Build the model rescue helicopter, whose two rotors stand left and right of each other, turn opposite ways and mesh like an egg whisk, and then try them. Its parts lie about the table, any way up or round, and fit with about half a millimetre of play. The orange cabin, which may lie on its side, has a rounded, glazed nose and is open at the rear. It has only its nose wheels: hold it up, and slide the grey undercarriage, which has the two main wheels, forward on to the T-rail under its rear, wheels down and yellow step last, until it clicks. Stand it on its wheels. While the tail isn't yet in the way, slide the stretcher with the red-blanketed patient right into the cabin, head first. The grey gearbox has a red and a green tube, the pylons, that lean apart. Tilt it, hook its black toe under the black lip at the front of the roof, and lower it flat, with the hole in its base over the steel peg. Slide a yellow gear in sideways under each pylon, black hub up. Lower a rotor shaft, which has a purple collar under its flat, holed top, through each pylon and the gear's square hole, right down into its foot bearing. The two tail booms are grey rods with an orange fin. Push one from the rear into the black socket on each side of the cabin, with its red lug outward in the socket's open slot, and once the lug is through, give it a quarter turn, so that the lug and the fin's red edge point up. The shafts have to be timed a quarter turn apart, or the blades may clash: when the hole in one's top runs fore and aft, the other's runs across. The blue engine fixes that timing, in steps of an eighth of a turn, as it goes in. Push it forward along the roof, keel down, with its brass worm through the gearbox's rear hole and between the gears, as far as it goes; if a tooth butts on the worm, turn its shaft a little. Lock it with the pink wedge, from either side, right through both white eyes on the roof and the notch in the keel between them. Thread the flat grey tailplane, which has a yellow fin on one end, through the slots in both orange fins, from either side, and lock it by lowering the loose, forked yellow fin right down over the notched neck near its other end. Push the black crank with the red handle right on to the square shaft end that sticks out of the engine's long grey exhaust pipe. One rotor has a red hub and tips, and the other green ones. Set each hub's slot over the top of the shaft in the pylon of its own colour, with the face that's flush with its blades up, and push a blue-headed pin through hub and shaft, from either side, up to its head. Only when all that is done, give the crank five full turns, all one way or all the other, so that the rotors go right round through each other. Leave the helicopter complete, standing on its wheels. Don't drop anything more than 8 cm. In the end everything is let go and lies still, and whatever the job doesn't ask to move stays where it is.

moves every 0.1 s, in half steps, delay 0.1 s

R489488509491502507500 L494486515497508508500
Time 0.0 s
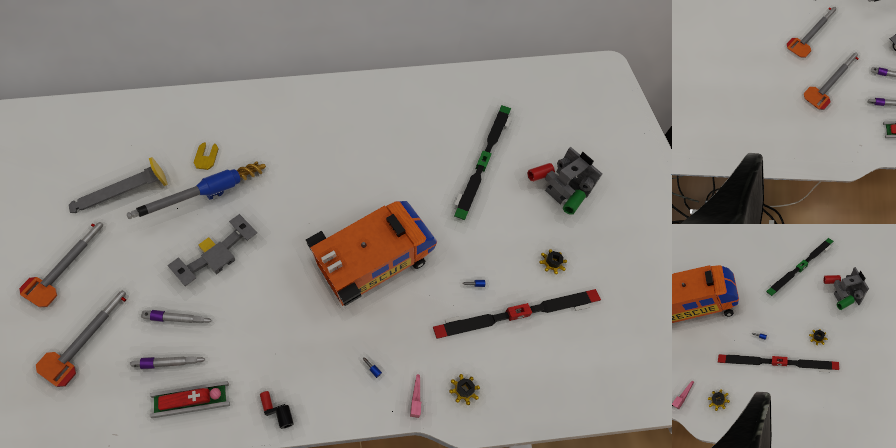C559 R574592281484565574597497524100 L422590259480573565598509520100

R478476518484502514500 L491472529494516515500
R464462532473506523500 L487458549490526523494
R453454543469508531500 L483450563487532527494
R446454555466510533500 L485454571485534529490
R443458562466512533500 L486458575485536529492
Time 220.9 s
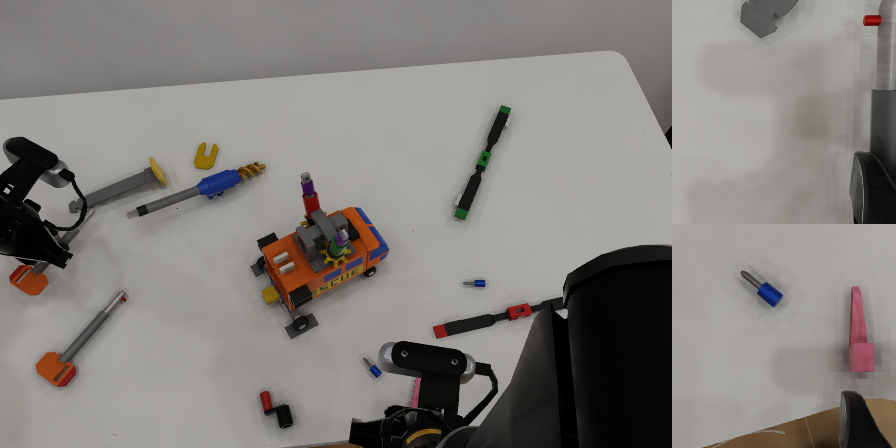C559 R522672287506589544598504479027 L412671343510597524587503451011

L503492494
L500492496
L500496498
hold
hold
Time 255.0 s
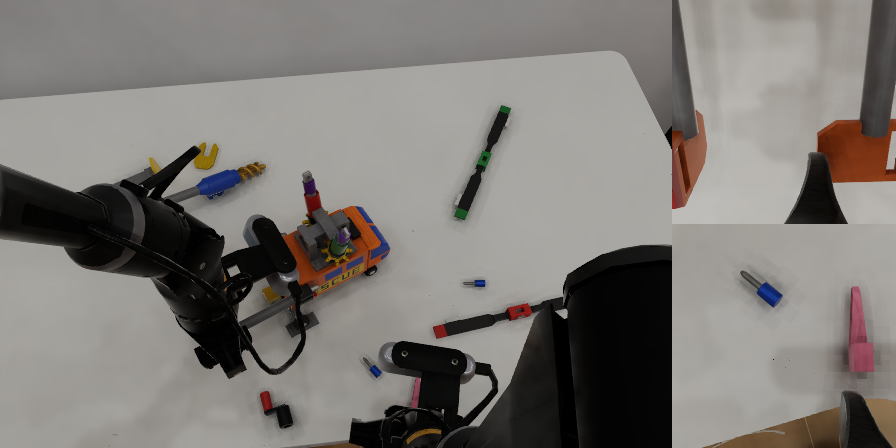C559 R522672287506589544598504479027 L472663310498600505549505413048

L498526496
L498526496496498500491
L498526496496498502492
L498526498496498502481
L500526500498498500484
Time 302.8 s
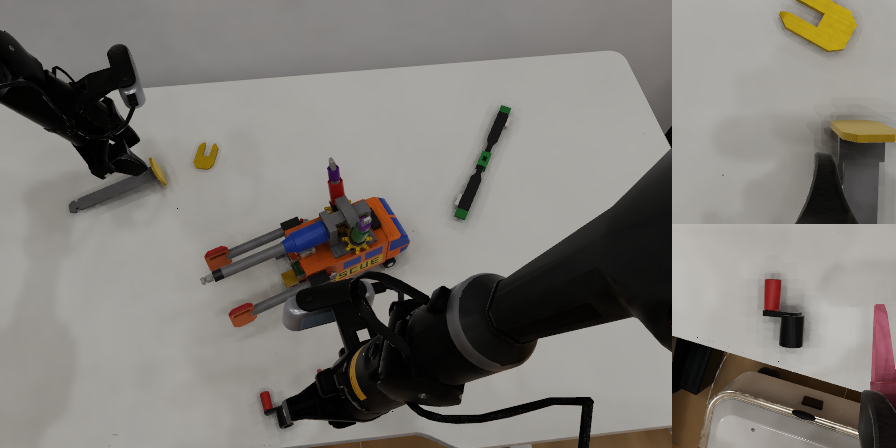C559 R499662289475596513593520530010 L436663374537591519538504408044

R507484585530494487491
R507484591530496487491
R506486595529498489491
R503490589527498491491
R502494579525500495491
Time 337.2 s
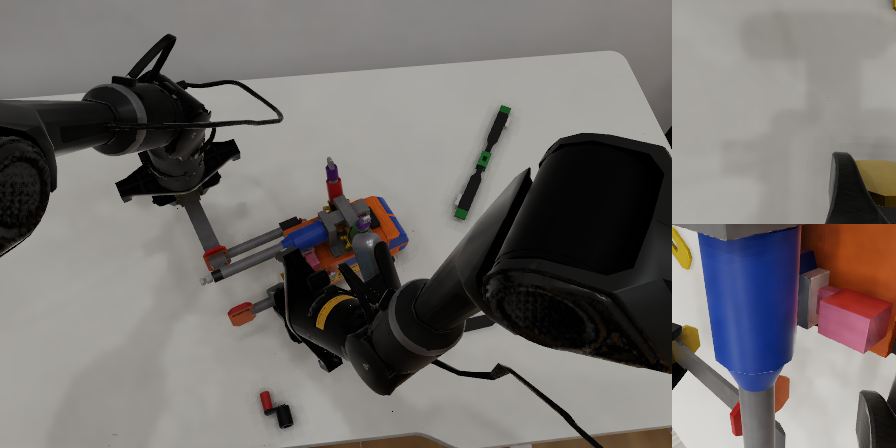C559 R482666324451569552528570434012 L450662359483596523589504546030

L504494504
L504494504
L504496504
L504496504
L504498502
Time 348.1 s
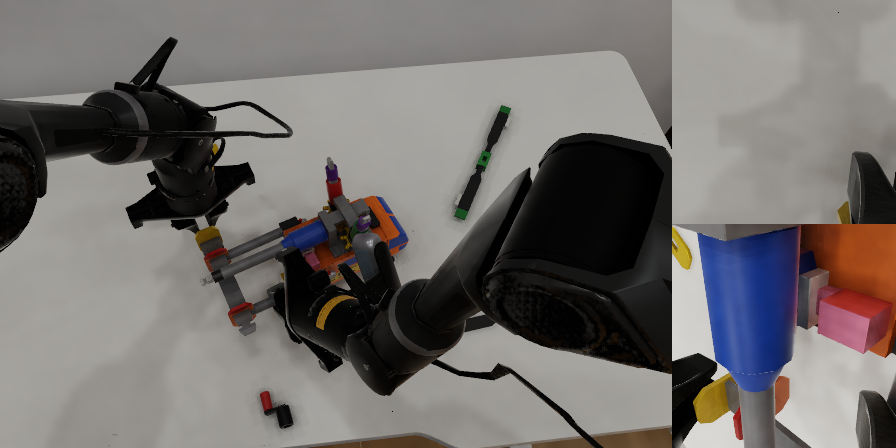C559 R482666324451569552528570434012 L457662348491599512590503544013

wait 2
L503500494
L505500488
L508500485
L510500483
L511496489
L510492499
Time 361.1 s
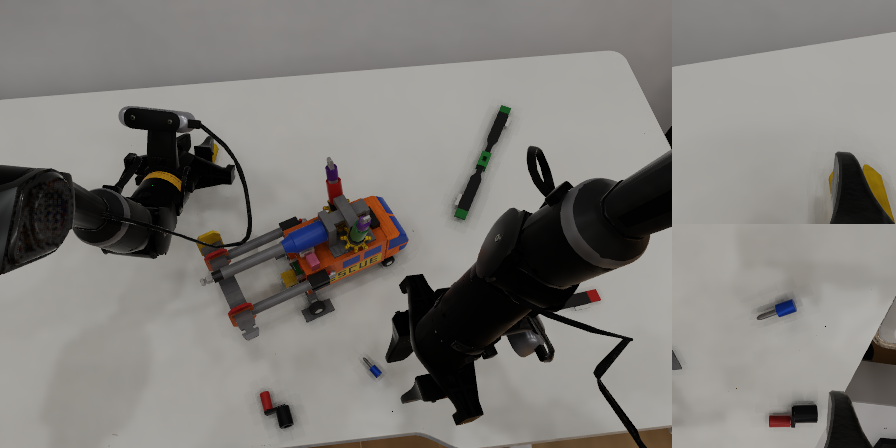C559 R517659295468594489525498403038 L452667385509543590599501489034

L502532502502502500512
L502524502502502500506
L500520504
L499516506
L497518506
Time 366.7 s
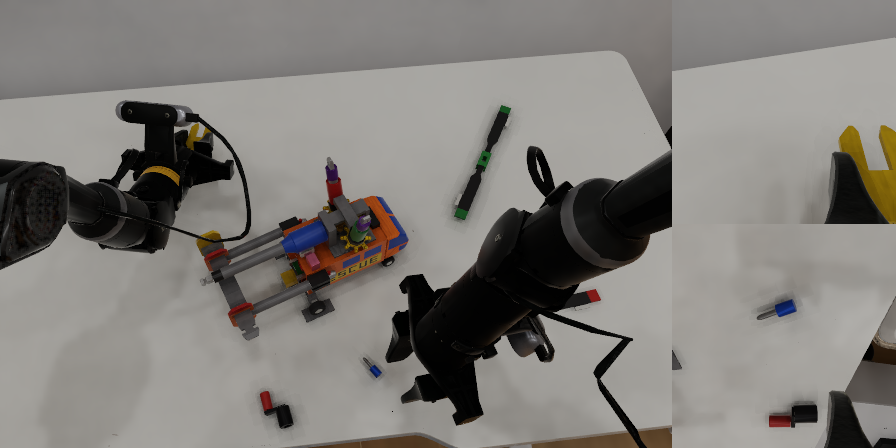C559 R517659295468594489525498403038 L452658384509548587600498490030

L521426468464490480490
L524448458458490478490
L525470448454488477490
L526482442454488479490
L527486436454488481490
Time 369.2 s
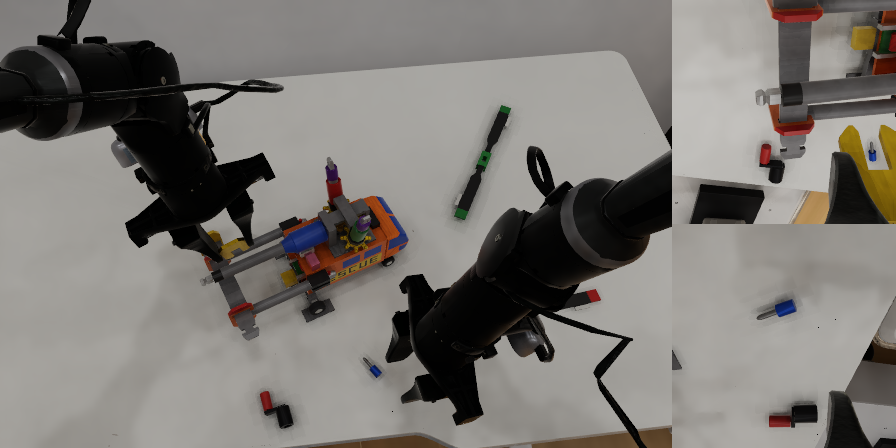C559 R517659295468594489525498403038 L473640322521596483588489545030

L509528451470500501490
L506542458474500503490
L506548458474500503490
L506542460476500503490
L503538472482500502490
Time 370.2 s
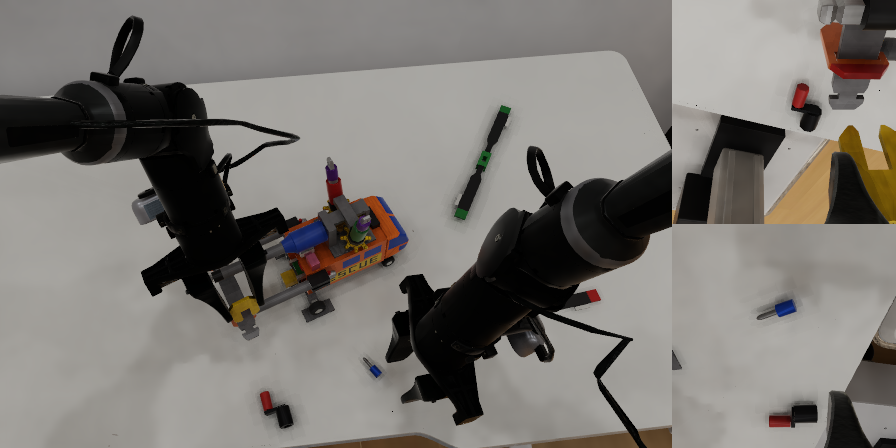C559 R517659295468594489525498403038 L474651313519591464588500547030

L500528496
L500526498
L498520496
L498516496
L498514496
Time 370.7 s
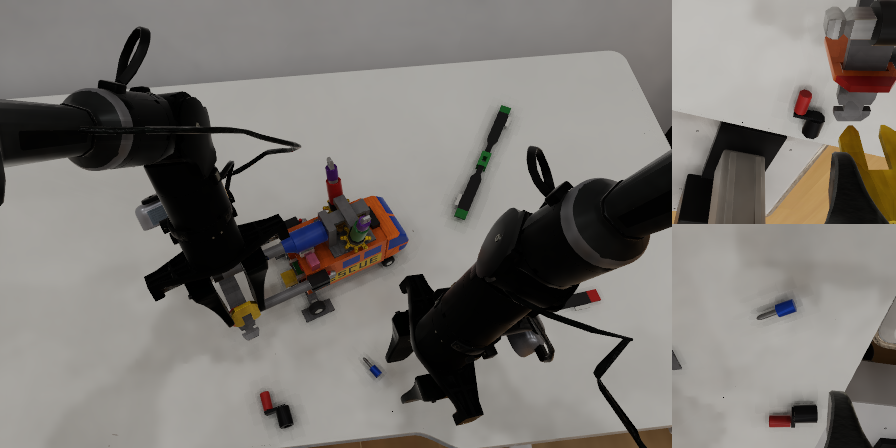C559 R517659295468594489525498403038 L474653313519591464588499547030

L498514496
L498514496
L498510496
L500506498
hold
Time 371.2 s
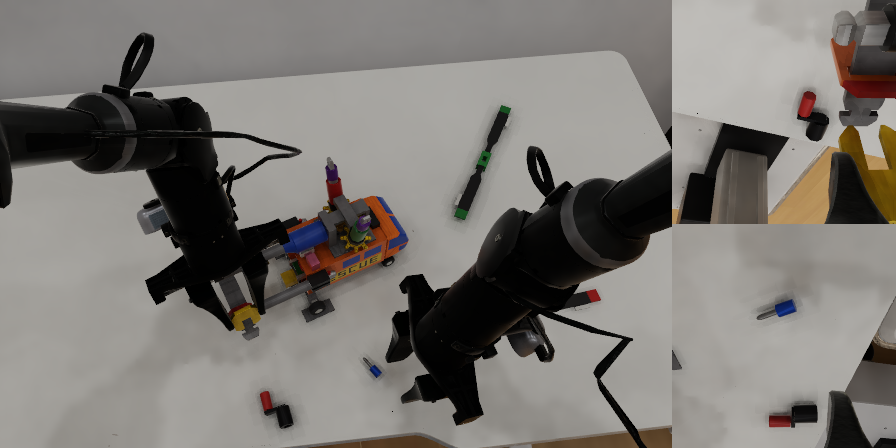C559 R517659295468594489525498403038 L474654312519591463589500546030

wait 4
L498504500
L498510500498502500490
L498508500
L498504502
L497500506
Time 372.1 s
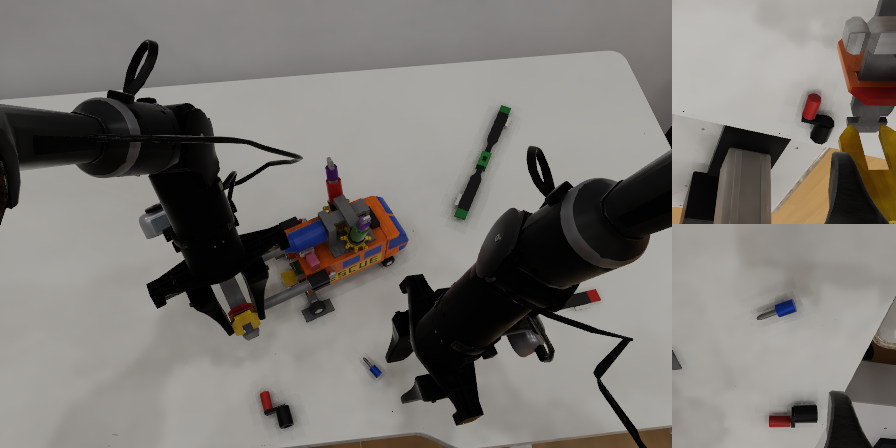C559 R517659295468594489525498403038 L474656311519591462589501545030

L499498506
L499498506
L498498504
L498498502
hold
hold
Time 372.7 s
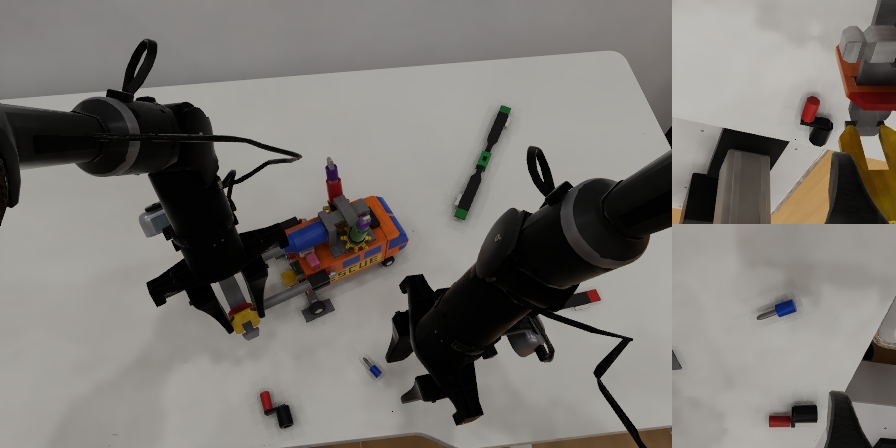C559 R517659295468594489525498403038 L474656312519591462589500546030

hold
L500498500
L500496502
L500502502
L500508500
L500514498
L500518498
L500514500
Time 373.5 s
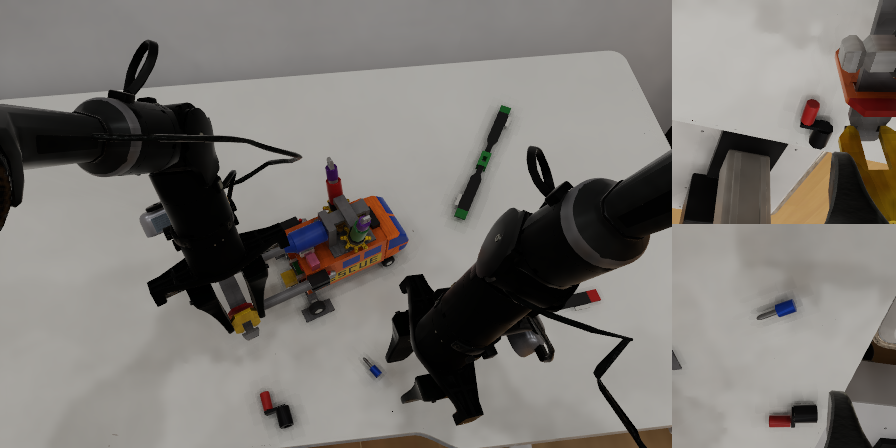C559 R517659295468594489525498403038 L474657312519590461589501545030

L502508502
L502504504
L502504504
L502504502
L500504502
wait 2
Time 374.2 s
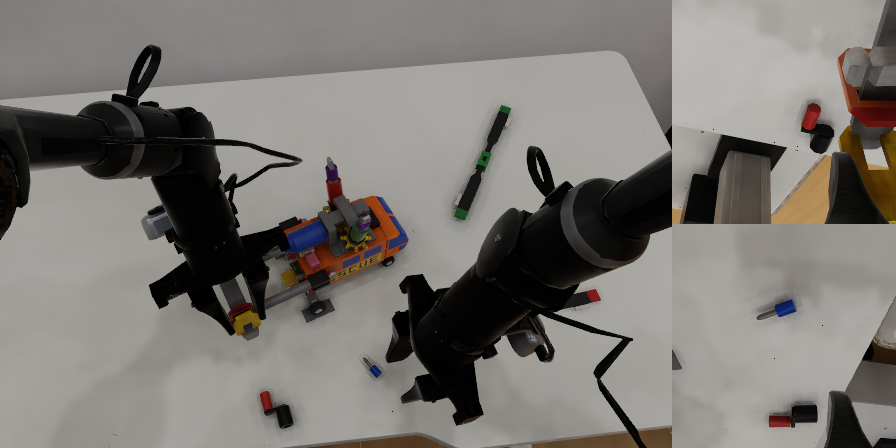C559 R517659295468594489525498403038 L474658312519591462589501545030

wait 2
L500506500
L500512500
L500512500
L500512500
L500514502
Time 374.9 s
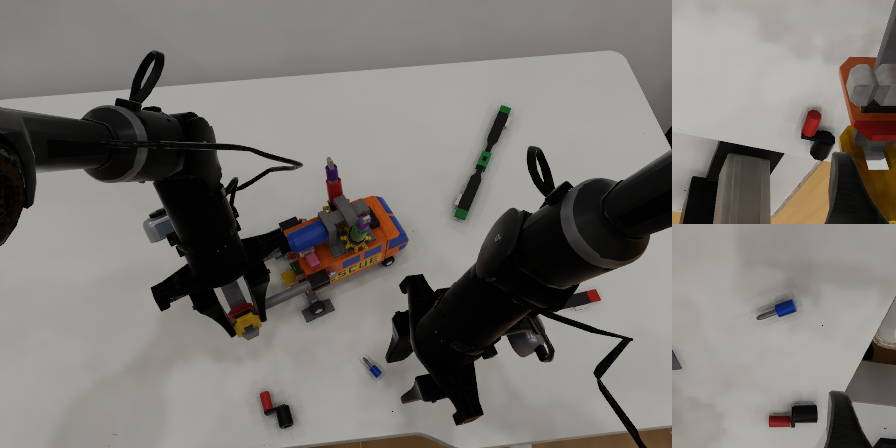C559 R517659295468594489525498403038 L474660312519591462589501546030

L500510502
L500512502500498498490
L502512504
L500510502
L500504502
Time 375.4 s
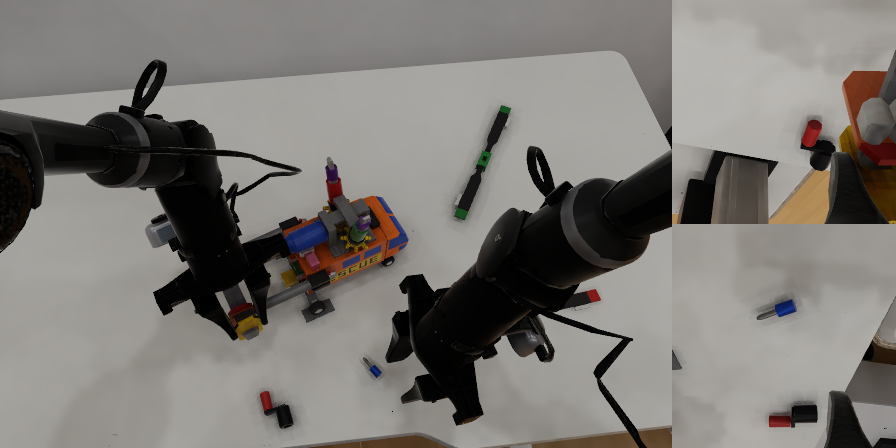C559 R517659295468594489525498403038 L474663312520590462589500546030

hold
hold
hold
L500500500502500500514
L500500502502500500510
L500500500500500500505
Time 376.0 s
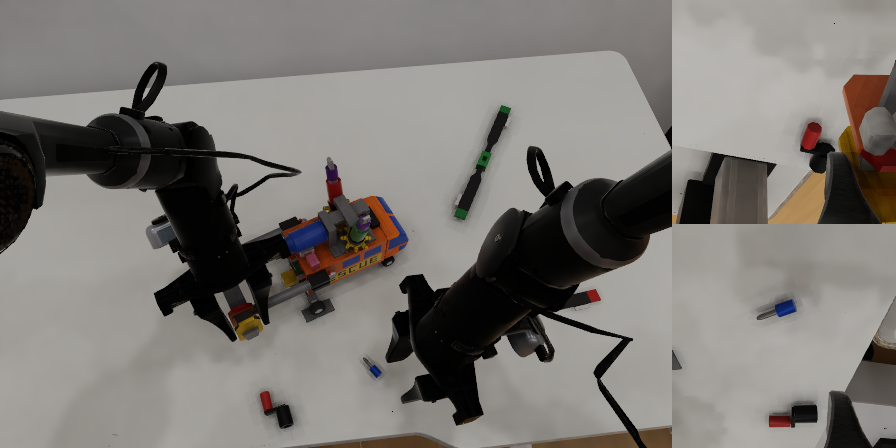C559 R517659295468594489525498403038 L474663313520591463589500546039

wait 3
L496486504
L491472507
L489460513
L488450517
L490460515
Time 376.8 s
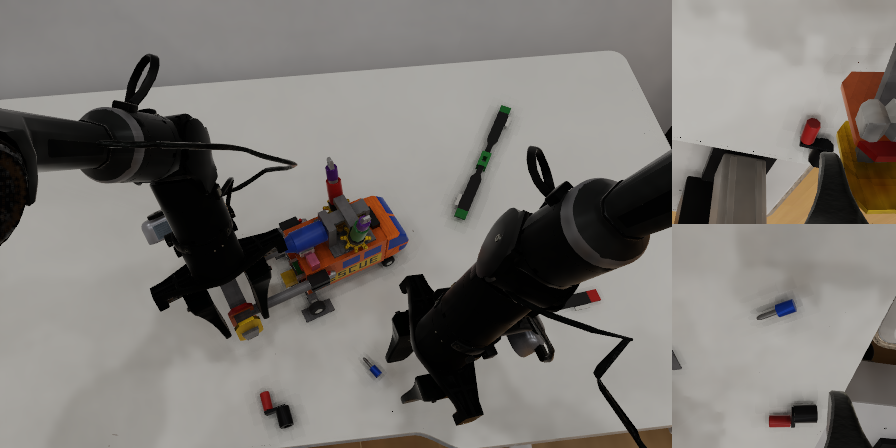C559 R517659295468594489525498403038 L473659314521590462588499547039

L493474507
L496486504
L496488502
L496488502
L496490502
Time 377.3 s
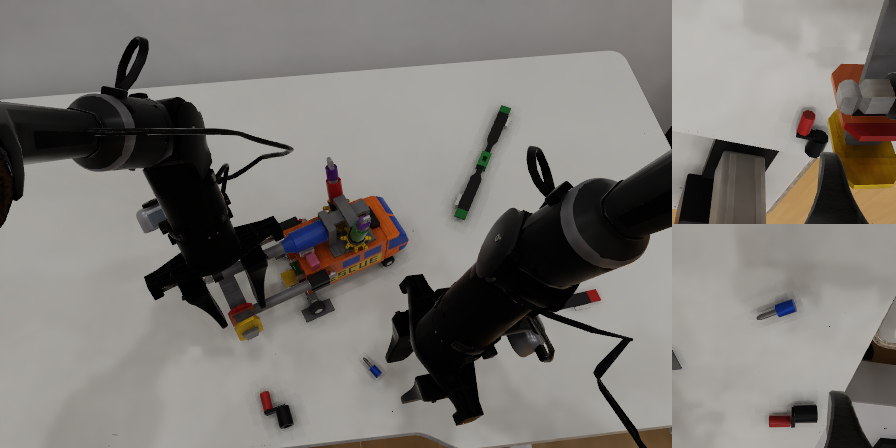C559 R517659295468594489525498403038 L473657315521590462588499547039

L498492502
L498494502
L500496502
hold
hold
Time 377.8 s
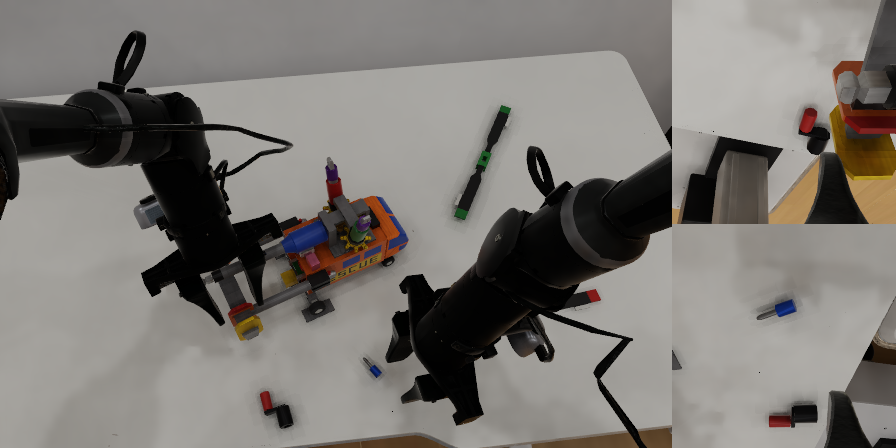C559 R517659295468594489525498403038 L472656315520590462589500546039

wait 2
R472512503 L486484503510506497500
R445522504502498498500 L469468507521510494500
R447520505 L471472507521510494500
R439522502 L465474506524510497500
R432526499 L459474504526510497500
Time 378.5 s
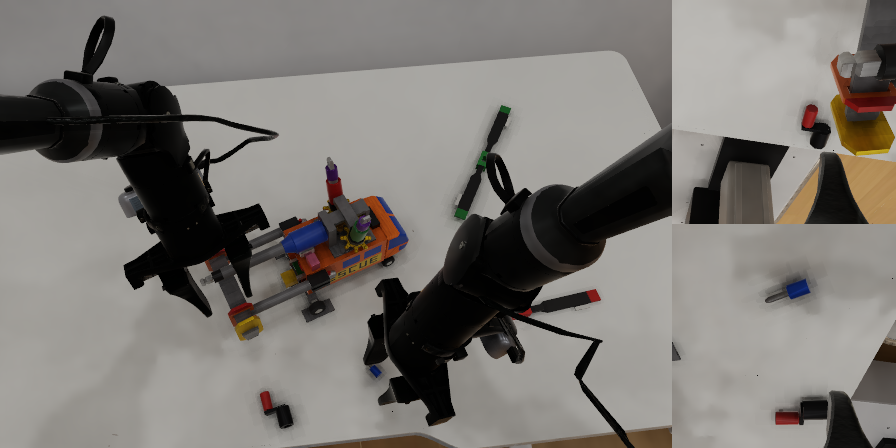C559 R508663296469594489526497404038 L468649316521593471590492542039

R426530498 L458470502529512495500
R444522500 L467478505523510496500
R454518499 L472484503520510498500
R458516498 L474488501518508500500
R458516496 L476488498516508500500
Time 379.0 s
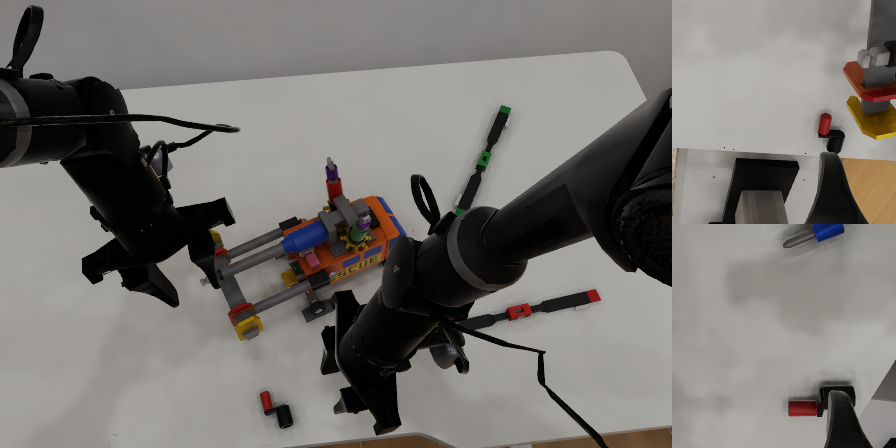C559 R497668294470595488526497404038 L462643315522596482593485534039

R464514494 L478490500516506500500
R470510497 L482494500514506499500
R474508499 L484496502512506501500
R476506501 L486498503510504501500
R478506500 L488498501508504501500
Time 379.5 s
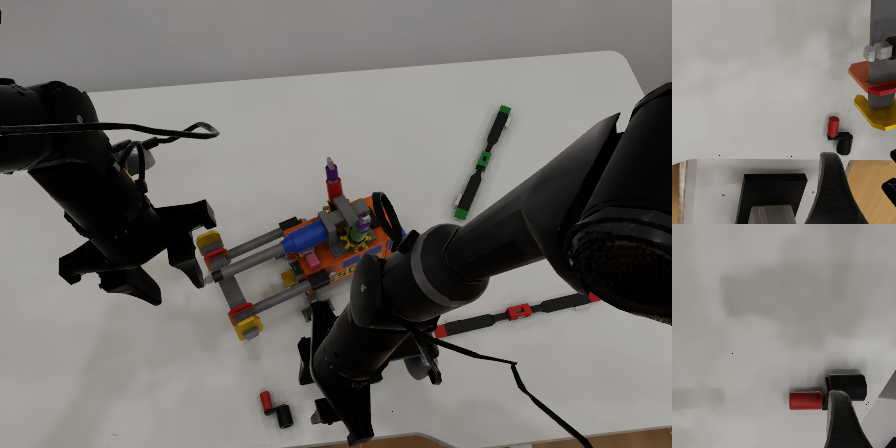C559 R493670293470595488526496404038 L459640315522597488594483530039

R478506500504502502500 L488498501508504501500
R478506500 L488498501510504501500
R484502502 L490500503508502501500
R488500503 L492504503506502501500
R490498503 L496506504
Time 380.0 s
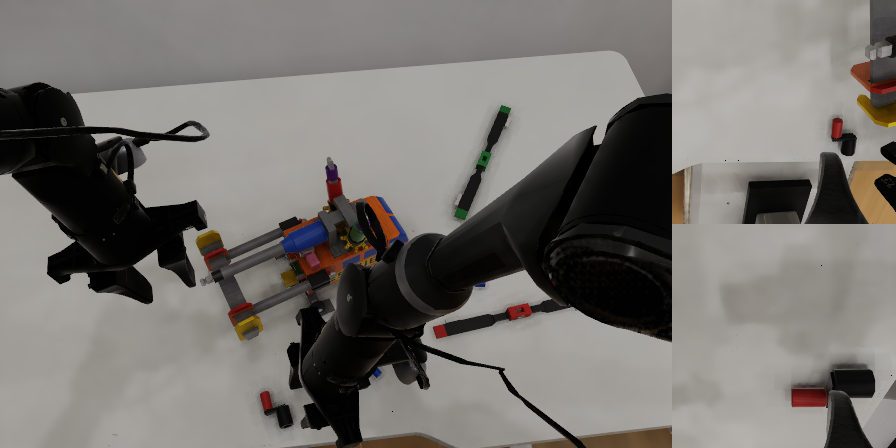C559 R491672292470595488527497404038 L458639315522597491594482528039

R492498503 L496506502
R492498503 L496506502
R491498505 L496506502
R492498503 L498504504
R496498502
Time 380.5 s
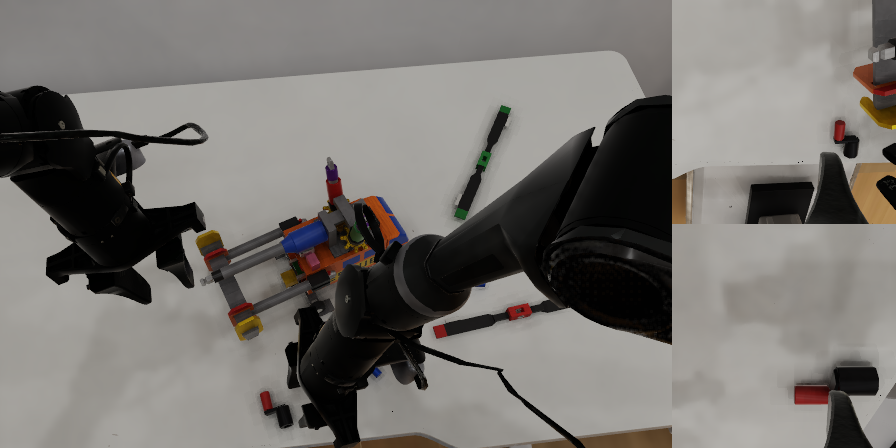C559 R490672292469595490526498404038 L457639315522597492594481527039

hold
hold
hold
hold
R494518497
R488530497
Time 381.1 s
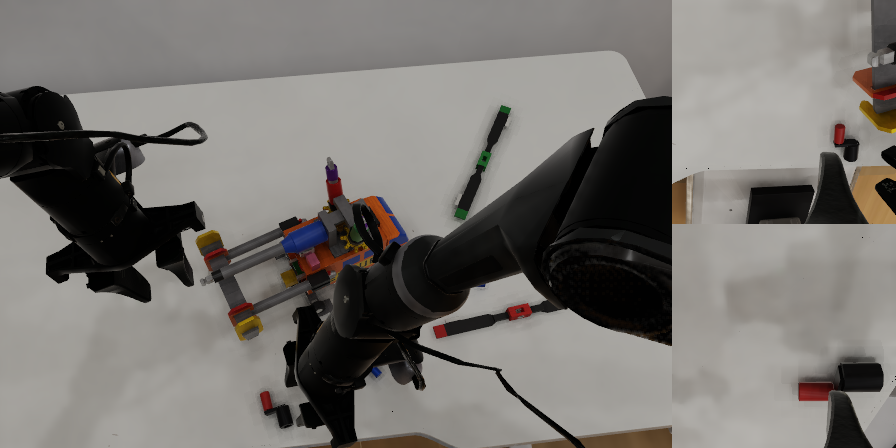C559 R489672293469595490525498403038 L457639315522597492594481527039

R488532497
R488528499
R490524499
R490522499
R492520499
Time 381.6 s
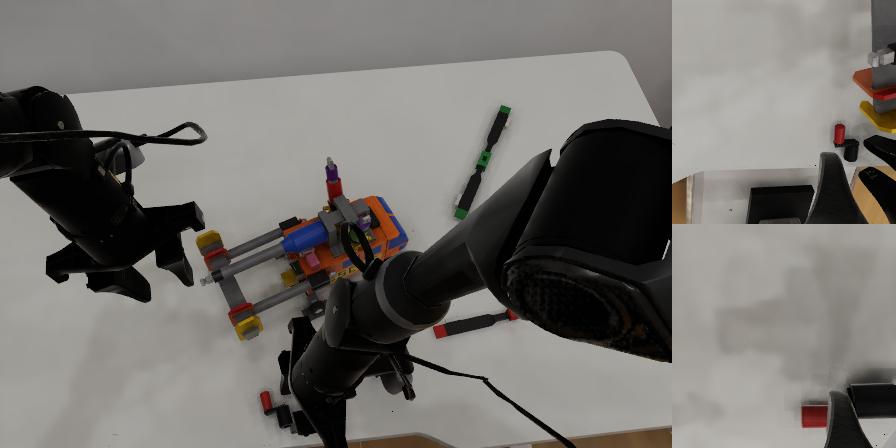C559 R487678292469595490524497403038 L457639315522597492594481527039

R492514499
R492514499
R492514499
R494514499
R496510500
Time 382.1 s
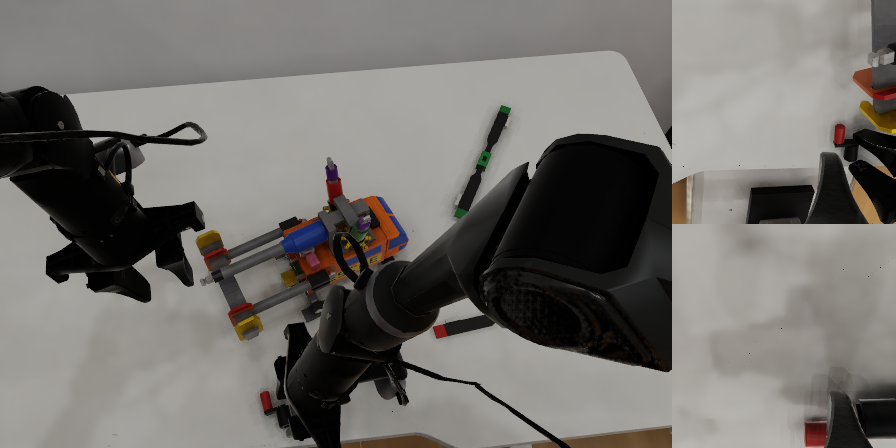C559 R486681291469595490524497403038 L457639315522597492594481527039

R498504500
hold
hold
hold
R498500500502498500476
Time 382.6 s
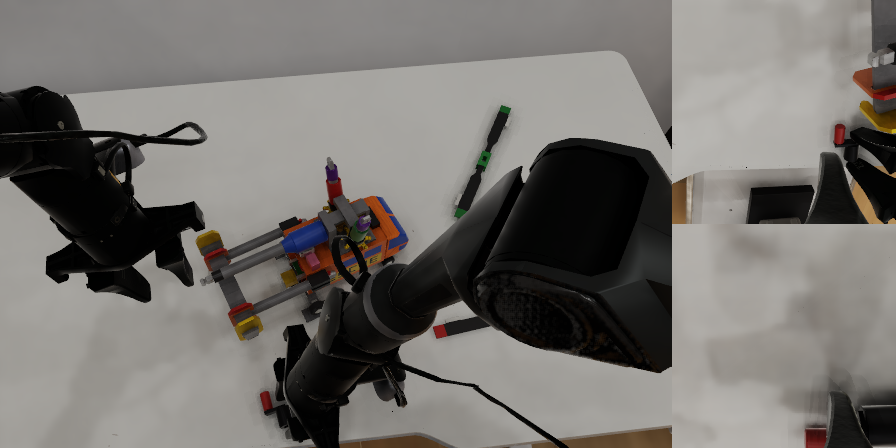C559 R486682291469595490525498403032 L457639315522597492594481527039

R498500500502498500476
R500500500500498500487
R500500500500500500491
R500500502500500500491
R500500502500500500491
R500484500
R502468500
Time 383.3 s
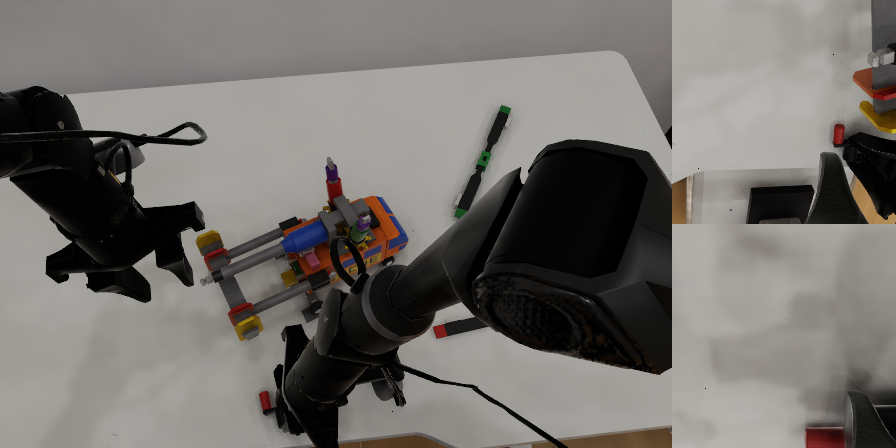C559 R486681292469595491525499403023 L457639315522597492594481527039

R502450500
R502440498
R505458492
R507476489
R507490487
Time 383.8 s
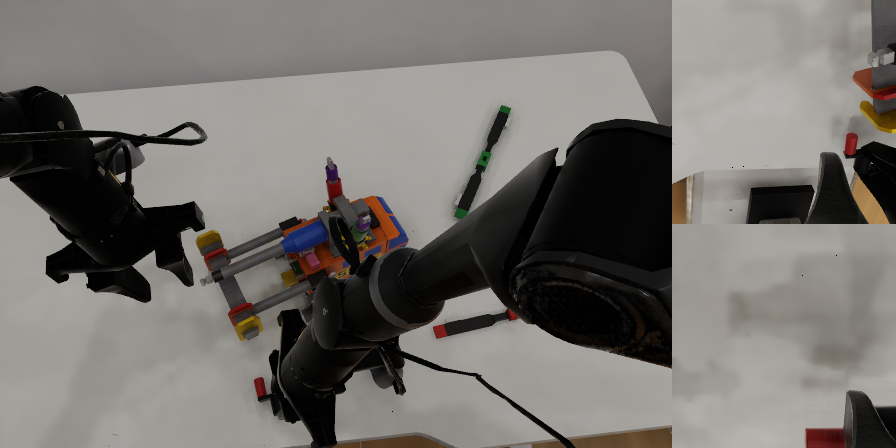C559 R485674293468595493524500403023 L457639315522597492594481527039

R507494487
R505494488
R505494488
R503494492
R503496494
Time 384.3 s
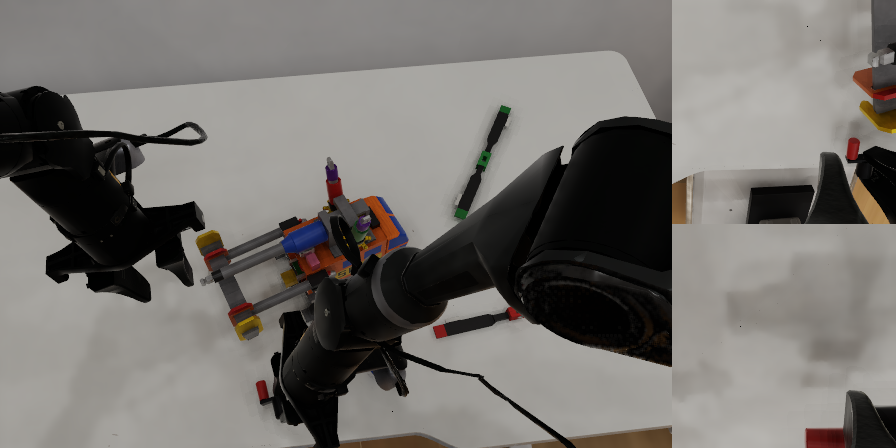C559 R486674292469595491525499403023 L457639315522597492594481527039

hold
hold
hold
hold
L491506507506508505500
L482510514513516507500
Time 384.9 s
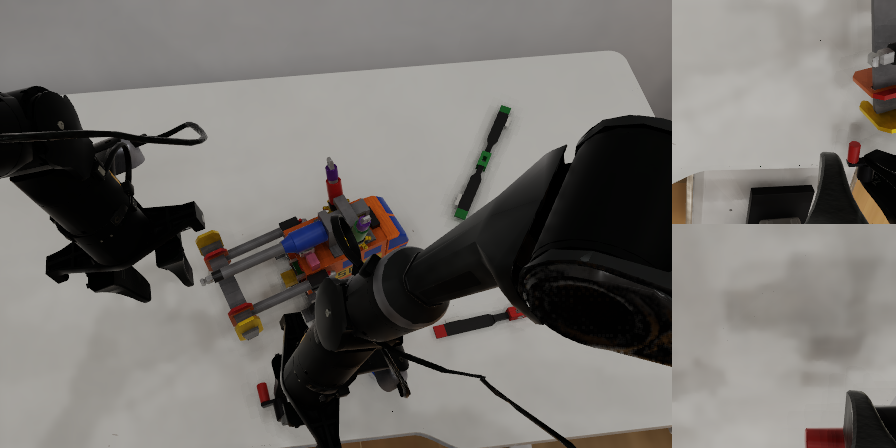C559 R486673292469595491525499403023 L457639316521597492594481527039

L475514526521526512500
L470518533524532517500
L470516539526536519500
L470516539526538519500
L474514539526540519500
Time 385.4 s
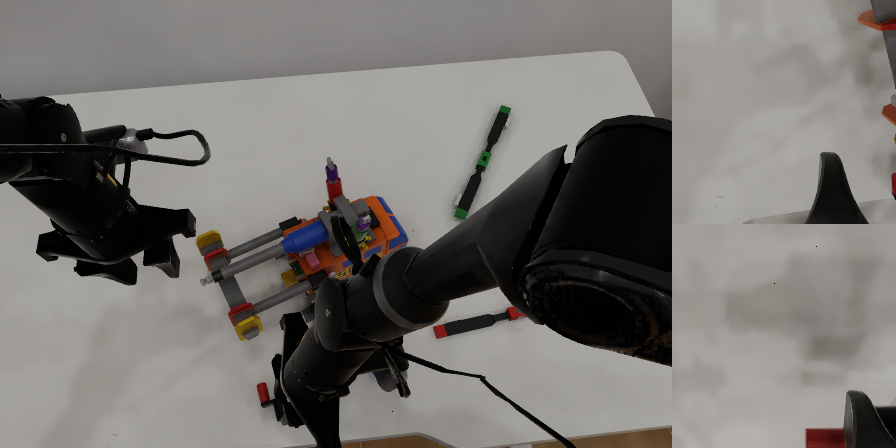C559 R486673292469595491525499403023 L451641323510599506600490501039

L478512540526540517500
L482510538524540517500
L486510539524542517500
L488506539524542517500
L492506539524542517500
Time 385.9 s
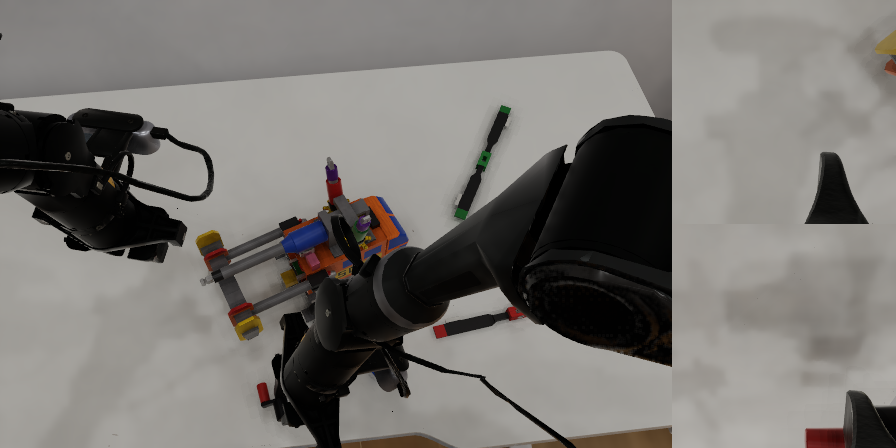C559 R486673292469595491525499403023 L449642330503598520597502475039

L496502538524542517500
L500502538522542516500
L504500537522544516500
L506498537523544514500
L510498535523544514500
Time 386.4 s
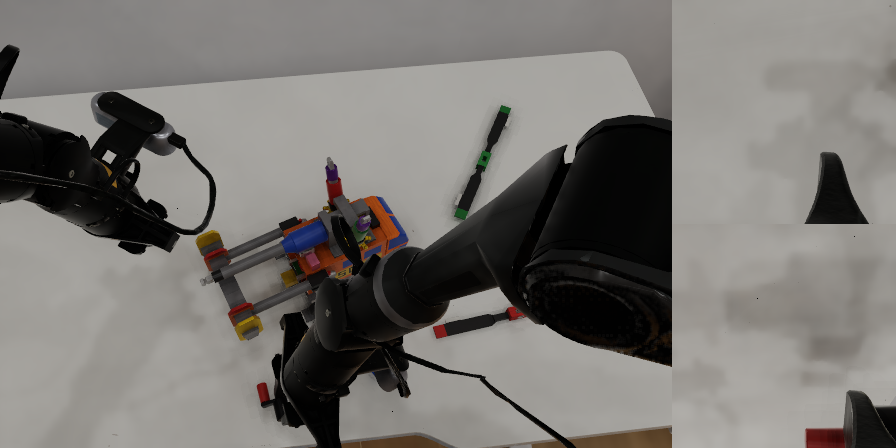C559 R486673292469595491525499403023 L449642337501593536583520448039

L515496534523544514500
L517496532523544514500
L521496530523544514500
L523496527521542512500
L524496521517538510500
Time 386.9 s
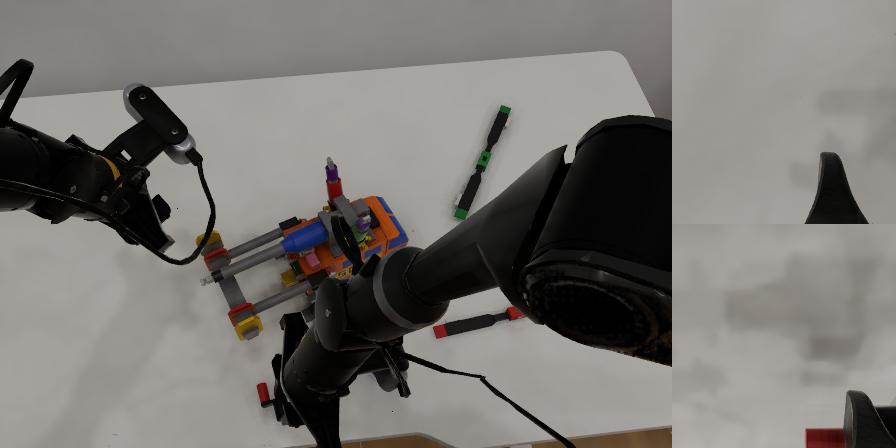C559 R486673292469595491525499403023 L452640342504587549562536430039

L522496518515532510500
L523496514513528507495
L523496512512524503495
L523496512512524503500
L521498510510522503500
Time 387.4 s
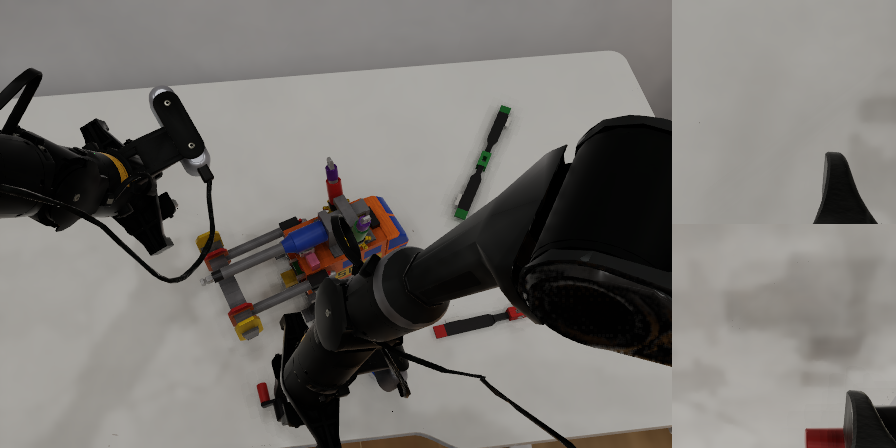C559 R486673292469595491525499403023 L455639344509584554548544424035

L515500506506516503500
L512502503502508500500
L510502501
L508502501
L508502501
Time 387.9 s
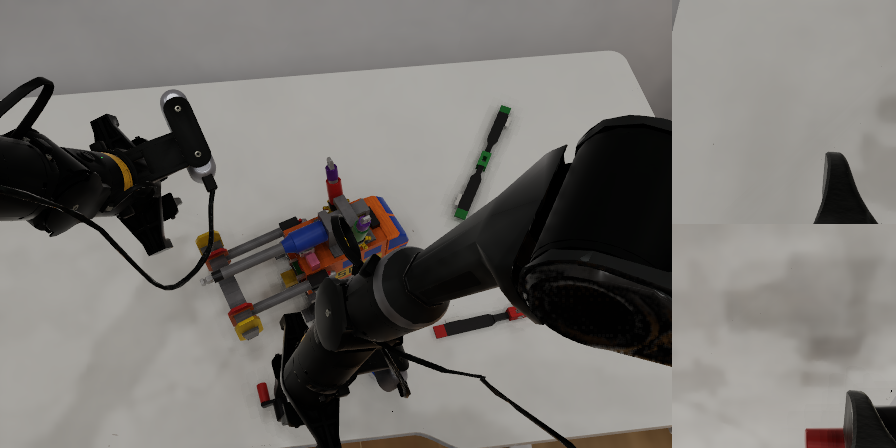C559 R486673292469595491525499403023 L456639345510582556542547422035

L508502501
L508500501
L506500503
hold
hold
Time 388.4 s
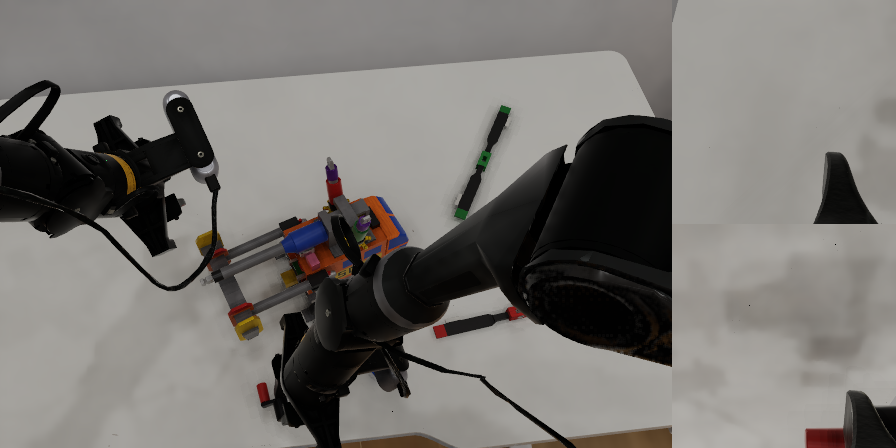C559 R486673292469595491525499403023 L457640345511582556542547422035

hold
hold
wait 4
L511496507508514503500
L521492510513528507500
L531492511517540512500
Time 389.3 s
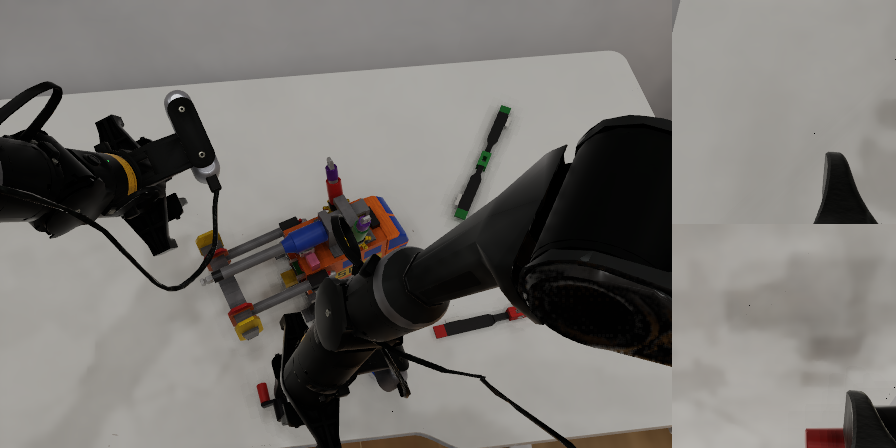C559 R486673292469595491525499403023 L459639346513581558538549422035

L533492508519544512500
L538494504519546512500
L538492500519546512500
L539496494519546512500
L541498490519546512500
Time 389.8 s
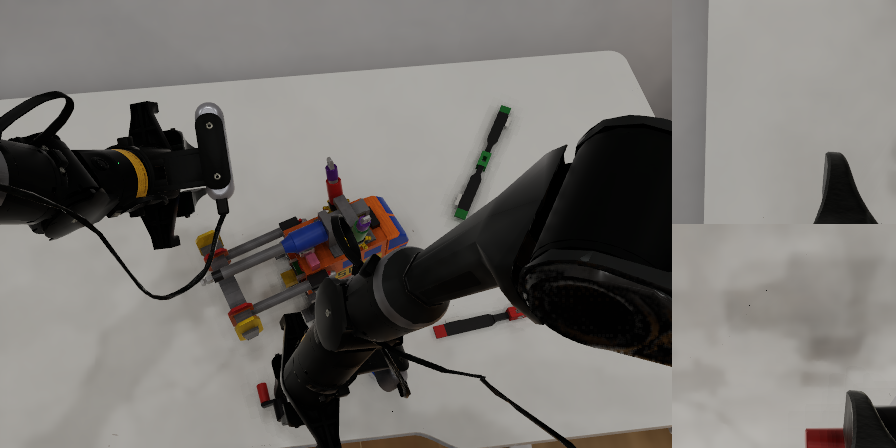C559 R486673292469595491525499403023 L467636347527573562508563423035

L542498486517546510500
L544498482517546510500
L544498478517546510500
L545500475517546510500
R507476509498498504490 L543500470517546508500
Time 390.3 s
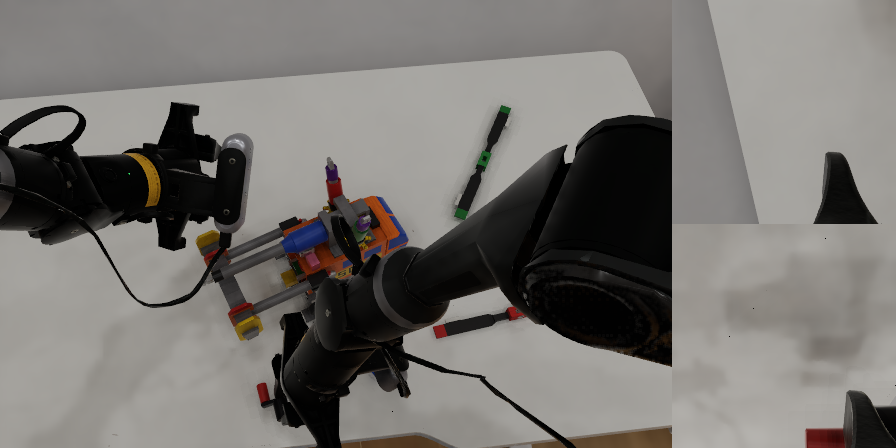C559 R486673291469595490525498403023 L477635343545566560479573435035

R514454516495498508490 L544500468517546506500
R528436525489496513490 L542500466515542506500
R539432534484494518490 L538500468514538505500
R539440532484492518490 L529502471512532503500
R535442534485490525490 L532502465512534503500
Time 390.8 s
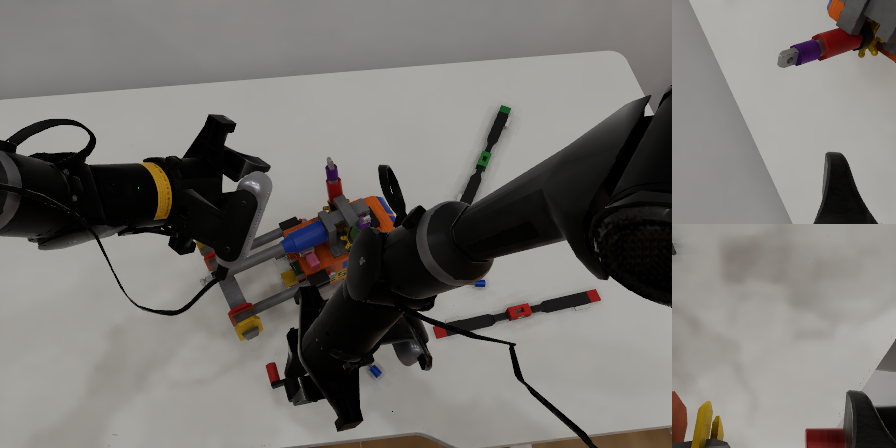C559 R491662296461591483528494404023 L484634338558561554463579451035

R532438536487490531490 L534502461514538503500
R524452525489492527490 L526502466510530503500
R521450532495494532490 L528502461512532501500
R520444538496494538490 L531502455512536501500
R520438544501494544490 L536500445514544499500
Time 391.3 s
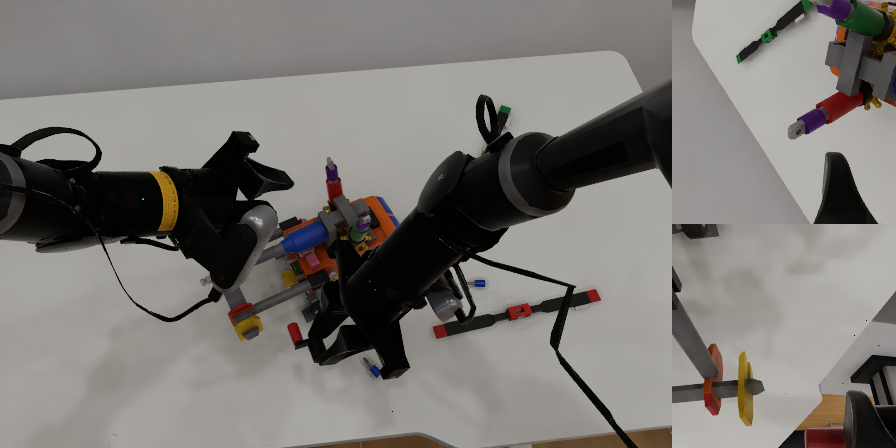C559 R496650302445580475534493406023 L490633332569557545453582468035

R521438552505496545490 L536500441514546499500
R512456535507498531490 L525502454510532499500
R511464533507500527490 L521502456510528499500
R511468531507500527490 L518502458508526499500
R511468531509500527490 L516502457508526499500
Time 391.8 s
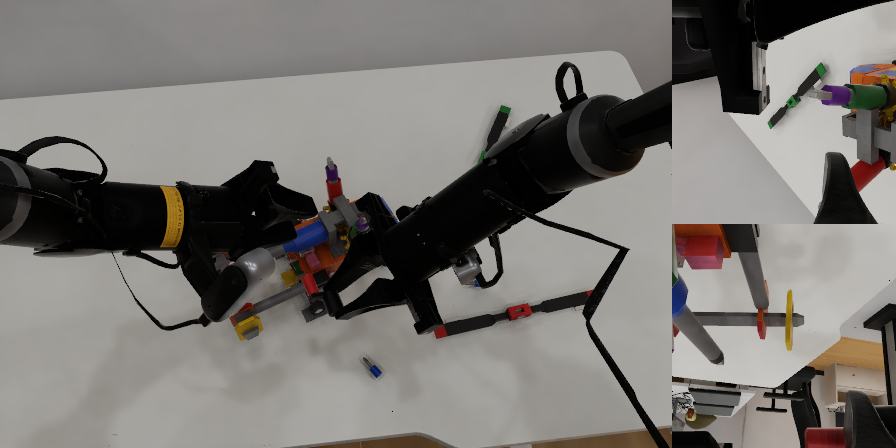C559 R499641311428566477535505406023 L495632323579552532449585488035

R507476527508502521490 L512502465506520499500
R506488523506502517490 L509504467504518498500
R506496521505502515490 L509504471504516498500
R508500521505502513490 L507504471504516498500
R508504519505502513490 L507504471502514500500
